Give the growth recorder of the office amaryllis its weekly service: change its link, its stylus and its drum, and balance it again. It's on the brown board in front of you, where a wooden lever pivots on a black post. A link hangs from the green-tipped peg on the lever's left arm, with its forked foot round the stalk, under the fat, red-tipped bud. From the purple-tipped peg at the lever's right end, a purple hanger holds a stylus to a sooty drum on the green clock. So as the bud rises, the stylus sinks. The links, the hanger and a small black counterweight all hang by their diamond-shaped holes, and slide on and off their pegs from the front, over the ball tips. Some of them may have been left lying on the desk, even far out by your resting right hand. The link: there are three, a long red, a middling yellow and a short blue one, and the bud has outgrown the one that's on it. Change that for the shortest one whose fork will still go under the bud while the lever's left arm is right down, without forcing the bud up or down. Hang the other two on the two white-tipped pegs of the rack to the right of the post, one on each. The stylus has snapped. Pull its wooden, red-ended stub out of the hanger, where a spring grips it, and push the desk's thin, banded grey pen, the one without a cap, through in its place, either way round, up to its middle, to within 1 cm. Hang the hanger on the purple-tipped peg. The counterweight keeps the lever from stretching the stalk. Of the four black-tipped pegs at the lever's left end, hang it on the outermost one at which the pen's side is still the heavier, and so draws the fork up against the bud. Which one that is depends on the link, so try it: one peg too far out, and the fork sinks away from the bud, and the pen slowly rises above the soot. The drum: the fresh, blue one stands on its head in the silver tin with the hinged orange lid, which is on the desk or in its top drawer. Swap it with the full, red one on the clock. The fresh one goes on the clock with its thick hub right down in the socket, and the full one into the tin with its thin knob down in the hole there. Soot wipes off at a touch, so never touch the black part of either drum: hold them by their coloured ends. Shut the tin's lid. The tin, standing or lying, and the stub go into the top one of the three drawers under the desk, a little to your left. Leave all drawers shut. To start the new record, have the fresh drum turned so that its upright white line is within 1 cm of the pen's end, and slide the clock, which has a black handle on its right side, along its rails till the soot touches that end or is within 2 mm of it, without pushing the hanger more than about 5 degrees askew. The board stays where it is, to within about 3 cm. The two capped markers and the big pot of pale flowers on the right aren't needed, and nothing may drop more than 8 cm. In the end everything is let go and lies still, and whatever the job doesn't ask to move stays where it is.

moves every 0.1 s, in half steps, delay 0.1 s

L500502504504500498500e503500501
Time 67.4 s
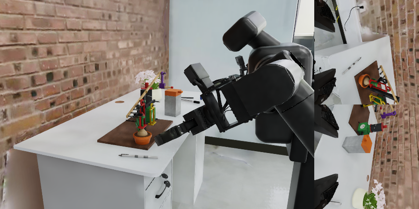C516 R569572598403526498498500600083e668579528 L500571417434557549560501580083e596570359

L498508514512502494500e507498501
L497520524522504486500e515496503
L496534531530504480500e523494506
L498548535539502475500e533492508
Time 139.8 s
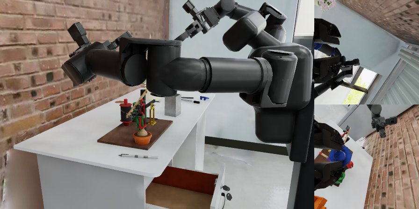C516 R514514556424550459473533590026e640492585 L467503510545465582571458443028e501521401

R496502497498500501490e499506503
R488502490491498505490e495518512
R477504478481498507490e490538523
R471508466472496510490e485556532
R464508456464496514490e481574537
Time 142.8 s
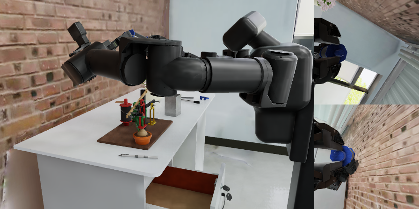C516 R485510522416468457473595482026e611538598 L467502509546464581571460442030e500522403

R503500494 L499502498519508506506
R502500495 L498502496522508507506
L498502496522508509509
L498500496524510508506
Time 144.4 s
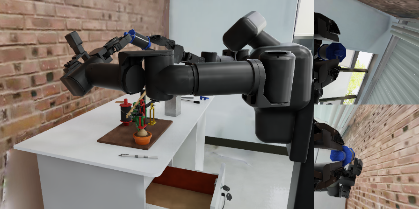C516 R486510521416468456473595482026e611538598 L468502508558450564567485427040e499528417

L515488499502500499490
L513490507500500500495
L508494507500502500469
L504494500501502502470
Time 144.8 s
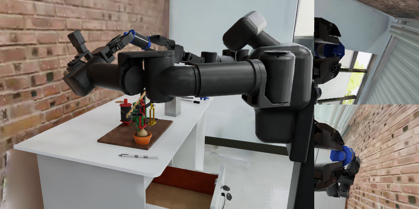C516 R486510521416468456473595482026e611538598 L470500509558449564567485427022e499529414

L502496499501500502479
L502496499500500500485
L502498499500500500485
L502498499500500500485
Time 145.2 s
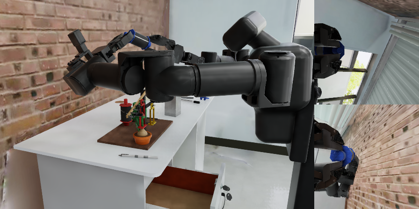C516 R486510521416468456473595482026e611538598 L470500509558449564567485427016e499528414

hold
hold
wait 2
R500500500500500500540
R500500500500500500540
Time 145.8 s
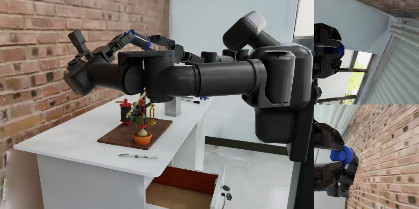C516 R486510521416468456473595482029e611538598 L470500509558449564567485427016e499528414

R500500500500500500540
R500500500500500500535
R500500500500500500522
R500500500500500500512
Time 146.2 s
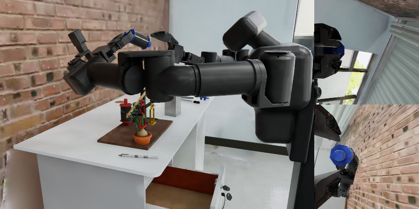C516 R486510521416468456473595482077e611538598 L470500509558449564567485427016e499528414

R500500500500500500505
hold
hold
hold
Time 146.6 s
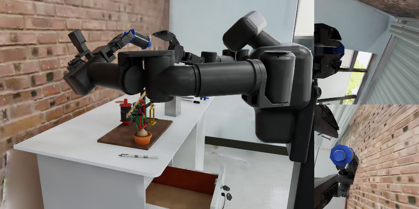C516 R486510521416468456473595482082e612537598 L470500509558449564567485427016e499528414

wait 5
R512502505507500505500
R522502509514500509500
R514504509510500506500
R515504508510500506489
R523504510515500508489
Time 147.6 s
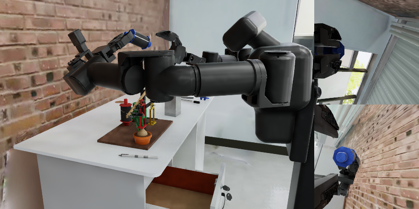C516 R489510523418467453467594490081e616535598 L470500509558449564567485427016e499528414

R527504513519500510491
R521504510514500509495
R516510514513500507492 L501506506497500504490
R521512514516500510494 L500514513494498505490
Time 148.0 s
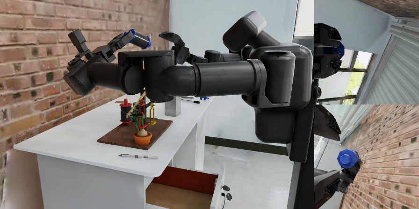C516 R494510525421467449461592501070e622532598 L470500509558450564567485427016e499528414

R521512519516502510495 L500520518490496507490
R516512514514500509500 L501518515490496507490
R514512513511500508494 L502518517490496507490
R513514516511500508494 L501522520489496510490
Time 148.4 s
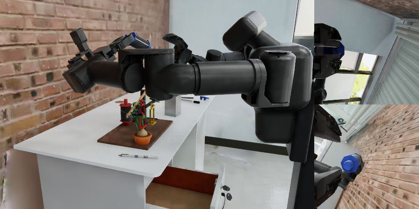C516 R498512528423466446454588510065e627529597 L470503512559457568570484430016e499527415

R513514516513500507495 L502526521489496510490
R512514519513502507500 L502524521488496508490
R513512516513500507500 L501524520488496508490
R514514513512500505500 L504522521488496511490
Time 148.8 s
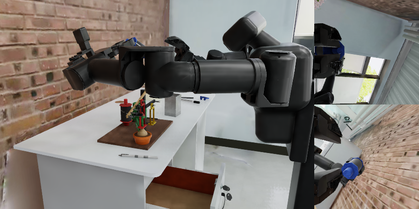C516 R501515531425467443449584518060e630527597 L471508516559466573573483433016e499526416

R513514516513500507500 L505524522488496511490
R515514515513500507500 L504524521488496508490e501502506
R513514516513502507500 L504524521488496508490e499502507
R512512514510500506500 L503520519490498507490
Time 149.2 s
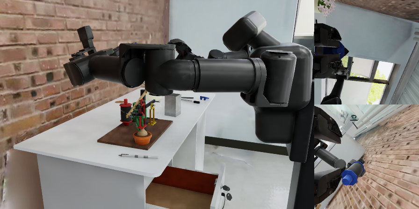C516 R504517534427468440445579526060e633526596 L471513520559477577576483437016e499524416

R513512516510500506500 L503522519488498508490
R513514516513500507500 L502524521489496510490
R512514514510500506500 L500522518489496510490
R509512513509500504500 L502520517490498507490
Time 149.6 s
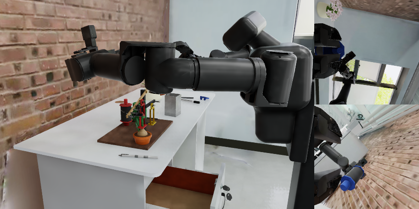C516 R507519536429469437440574532060e635524595 L471517524558487580578483440016e499523417

R508510512509502504500 L504516516492498506490
R508508512507502505500 L501516515492496506490
R508508507506500503500 L501514511494498505490
R505506504 L502512508493498504490
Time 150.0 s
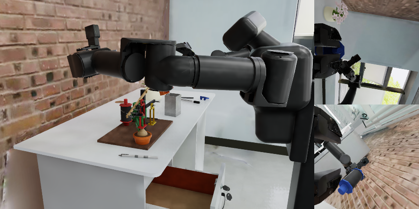C516 R508520538429470436438570536060e637523595 L472520526557493582580484442016e499522418

R505504504504500503500 L500514509493498504490
R505504504 L502512508496500505490
R503506505503500501500 L500512509496498505490
R502504504 L499510507496498505490
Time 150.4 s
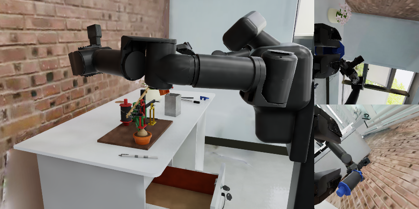C516 R509521539430471435437568537060e637523595 L472522528557497582581484444016e499521418

R504504503503500501500 L501508506
R504504503504500503500 L499508507495498503490
R502504504 L499510507495498503490
R503504505503500501500 L501508506497498504490
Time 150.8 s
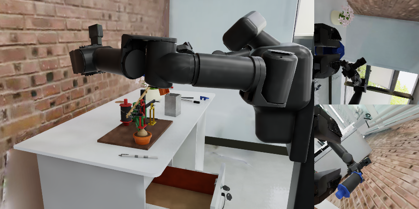C516 R509521539430471435436567538060e638522595 L472523529556501583582484445016e499520418

R504504503 L502512508496498505490
R504504503503500501500 L501510506
R504504503 L498508505496500502490
R502504504504500503500 L499510507495500503490
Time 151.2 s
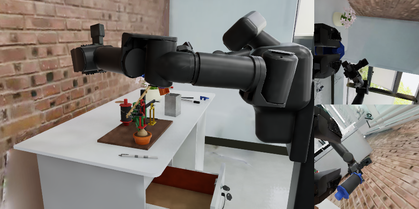C516 R510522540430471434436566539060e638522594 L472524530555504583583485446016e499519418

R502504504 L499510507495498503490
R502502504 L499508507
R504502503 L502508504
L500506500
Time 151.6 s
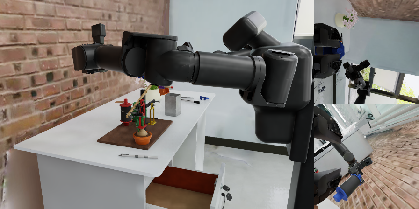C516 R510522541430471434435565540060e638522594 L472525531555506584583485447016e499519419

L500504500
L498504501
L498504501
L498504501
L498504501
L500504500
L500504500
L500504500
L498504501
L498504501
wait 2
R503504501505500502500e504496498
R514516502517500502500e515486494
R528528506532502501500e531472486
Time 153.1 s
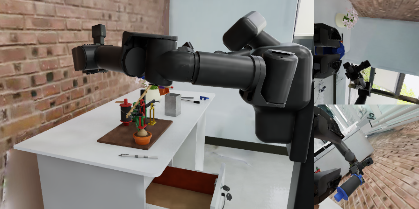C516 R512524541431475432435562544060e641519593 L472526532555506584583484447016e499519419

R539544509545502499500e543456478
R549558515556500496500e547446469
R557574523564500494500e550438461
R562580533568500492500e549432455
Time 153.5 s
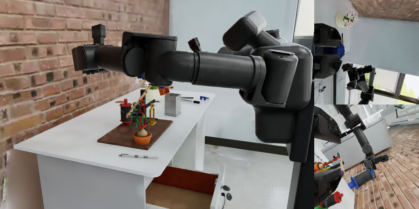C516 R522537545430506429436540566060e649510587 L472526532554506584583484447016e499519419

R565584543570498487500e541430449
R565580552568496483500e534432449
R562568556561496482500e524440451
R557556554550496483500e517448455
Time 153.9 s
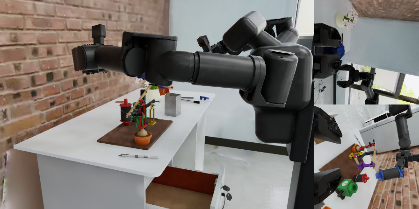C516 R536554556435547441437510577060e657497578 L472526532554506584583484447016e499519419

R545540544537498485500e511460465
R527522526522498491500e507476478
R511506508510498497500e503492492
hold
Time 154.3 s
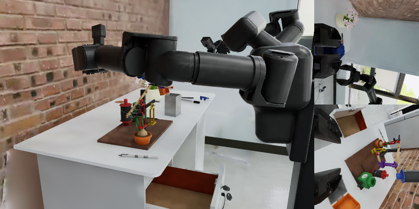C516 R542560562439561450436500577060e659490572 L472526532554506584583484447016e499519419

hold
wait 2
L507516519489498506490e500492509
L520558561469494518490e505478536
L532594601449490533490e512464566
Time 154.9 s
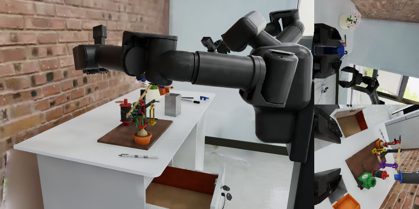C516 R542560562439562450436500577060e659490572 L473532537551518584586484452016e500517423

L526612603441486546490e519456580
L505594579448482552490e522458572
L493550544468488539490e517470545
L499512516489496517490e506486517
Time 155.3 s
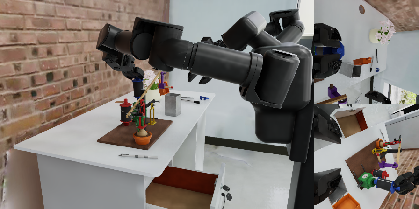C516 R542560562439562450436500577060e659490572 L474552553529560574594497466016e503511435

hold
hold
hold
hold
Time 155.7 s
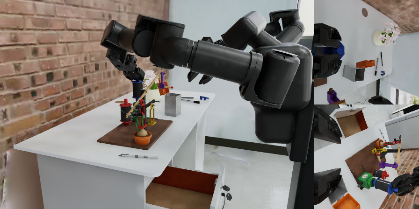C516 R542560562439562450436500577060e659490572 L474552553527561574594499466016e503510437

hold
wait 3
L498504501
L498508501
L499510503
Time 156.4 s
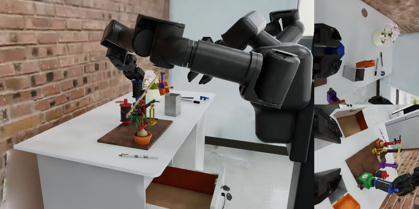C516 R542560562439562450436500577060e659490572 L474552554527561574594499466016e503510436

L501512502501500502490
L501512502
L502510499
L500510500
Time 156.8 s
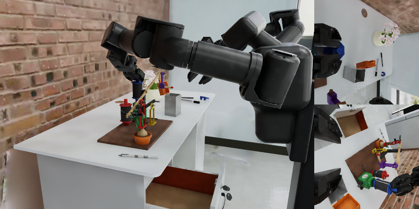C516 R542560562439562450436500577060e659490572 L474553554527561574594500466016e503510436

L500512500
L500514500
L499514498
L499510498
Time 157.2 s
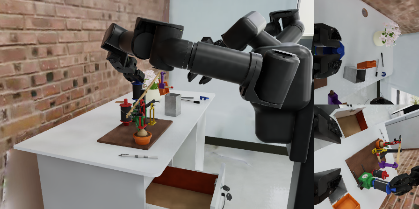C516 R542560562439562450436500577060e659490572 L474555554527561574594500466016e503511436

L500506500
L500504500
L500504500
L500504500
L500504500
L500504500
hold
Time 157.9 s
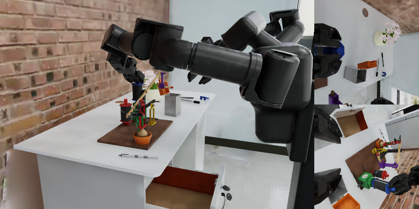C516 R542560562439562450436500577060e659490572 L474556554527561574594500466016e503512436

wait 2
L500504500
L500508500
L500510500
L500510500
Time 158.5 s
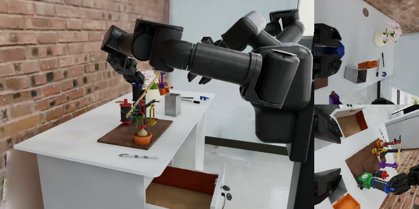C516 R542560562439562450436500577060e659490572 L474557554527561574594500466016e503512436

L500508500
L502506499
L501506497
L499508498
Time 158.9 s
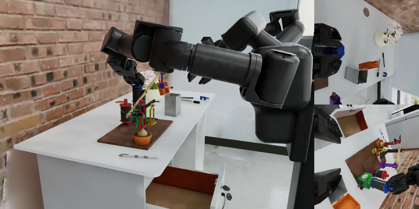C516 R542560562439562450436500577060e659490572 L474558554527561574594500466016e503513436

L500510500
L500510500
L500508500
L500506500
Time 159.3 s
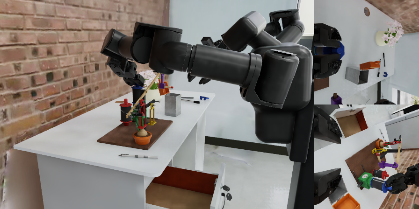C516 R542560562439562450436500577060e659490572 L474560554527561574594500466016e502514436

L500504500500500500514
L500504500500498500514
L499502498500498500512
L504500498500500500506
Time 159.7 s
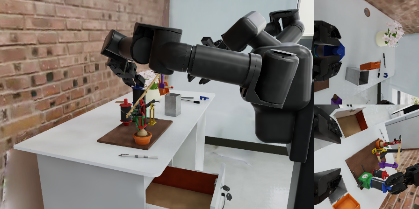C516 R542560562439562450436500577060e659490572 L474560554526561575594500467027e502514435

hold
hold
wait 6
L480496470494494501500e497488481
L440490401482482505500e496464435
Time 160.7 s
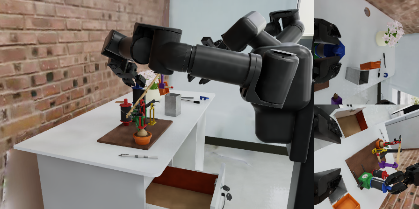C516 R542560562439562450436500577060e659490572 L474560552525563574595499468028e502512431

L413480345477472507500e499448397
L430480365481476507500e502456409
L474490437491490505500e503480458
L501500488
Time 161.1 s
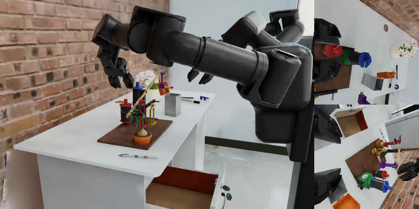C516 R542560562439562450436500577060e659490572 L461557528512572568598501482028e502506419

hold
hold
hold
L498522501504498498500e494516489
L497562504516492496500e488550463
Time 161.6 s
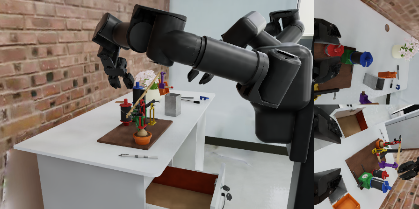C516 R542560562439562450436500577060e659490572 L461558529511571569599501483028e501508416

L500592500524488494500e487574439
L505584493519488493500e491566448
L509542495508496494500e497532477
L506508499
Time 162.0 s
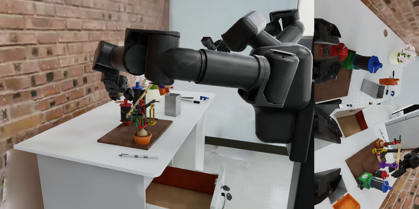C516 R542560562439562450436500577060e659490572 L460572528508562578600500490028e500517409

L501496502
hold
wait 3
L501502506
L503506510
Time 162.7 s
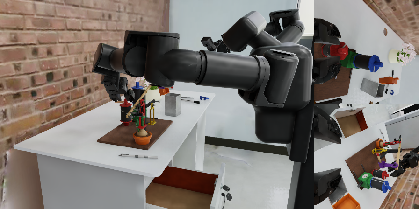C516 R542560562439562450436500577060e659490572 L461572529508562578599500490028e500518409

L502508512
L500508509
L500506509
L500506509
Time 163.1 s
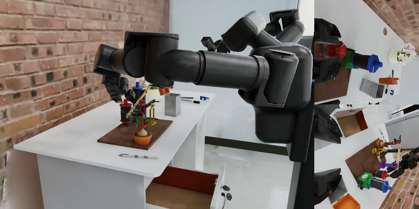C516 R542560562439562450436500577060e659490572 L461573531509562578599500489028e500518411

L502506508
L501506506
L499506507
L499508507
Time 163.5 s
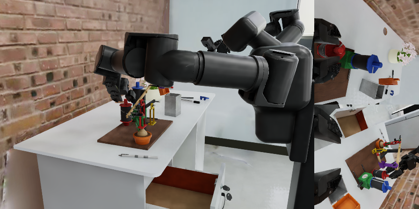C516 R542560562439562450436500577060e659490572 L461574532509562578599500489028e499518412

L501508506
L501508506
L499508507
L499508507
